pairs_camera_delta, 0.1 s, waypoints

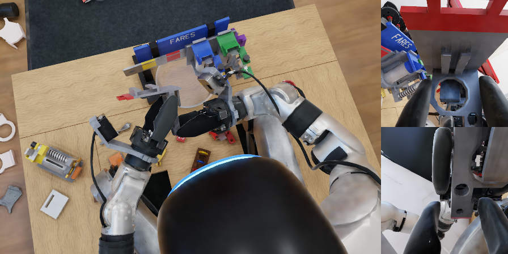R -20 6 539, -90 33 -28, -35 -19 92, 36. L -44 -45 537, 44 -90 -2, 35 19 -92, 49. Camera 942, 0 -22 -97

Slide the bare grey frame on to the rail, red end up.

R: position x=+12 y=-3 z=+4 rotation rx=+0.1 ry=+0.4 rz=+0.1 grip=-1 | L: position x=+0 y=+1 z=-4 rotation rx=+0.5 ry=+0.7 rz=+0.5 grip=-42
